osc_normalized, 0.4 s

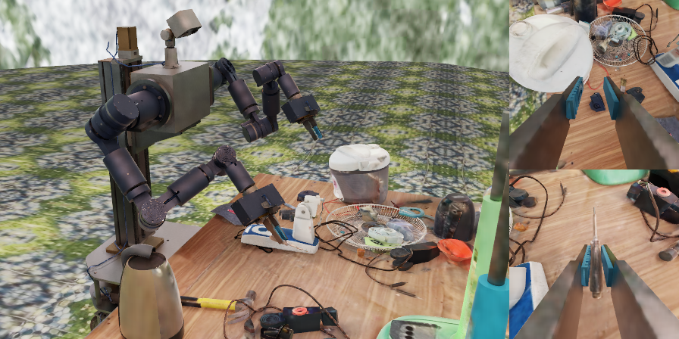R 540 -376 110, 68 -24 -70, -35 -94 -2, 13. L 506 185 266, 59 -20 -78, -33 -94 0, 26. Camera 950 -1740 846, -32 88 -34, 94 34 0

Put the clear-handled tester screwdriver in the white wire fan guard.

[0.091, 0.212, 0.467, 0.000, 0.000, 0.000, 1.00, 0.000, 0.000, 0.000, 0.000, 0.000, 0.000, 0.47]
